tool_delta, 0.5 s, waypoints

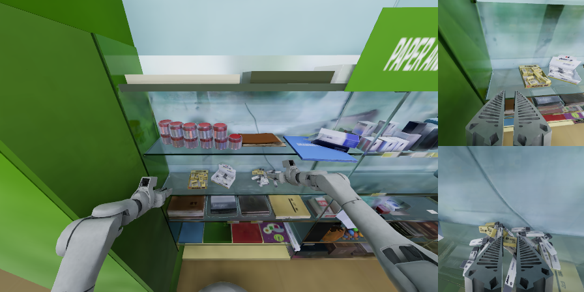R 365 604 647, -21 62 76, 98 9 20, 37. L -280 540 461, 8 59 81, 100 0 -10, 25. Base. Camera 638, 0 50 87, 100 0 0

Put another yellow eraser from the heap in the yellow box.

R501497499500502499489 L500500500500500500501 B500500500
